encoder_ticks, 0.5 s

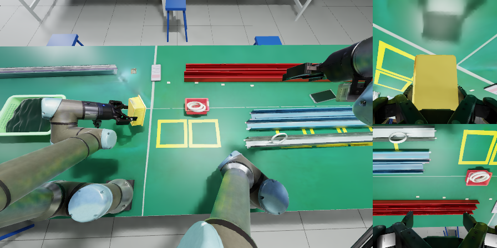R joints 44 -128 111 -94 -70 -41, 370 -385 429, 48 2 -88, 0 100 2, 88. L joints 84 -91 146 -172 -128 43, 395 256 148, 30 -65 -70, 86 50 -10, 77. Camera 73 -7 771, 38 -2 -93, -3 -100 1
2549,595,3316,974,1257,1583,88,3006,1011,3705,94,586,2538,77

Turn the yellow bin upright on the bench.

2549,595,3316,974,1257,1583,88,3086,1096,3700,9,425,2702,37
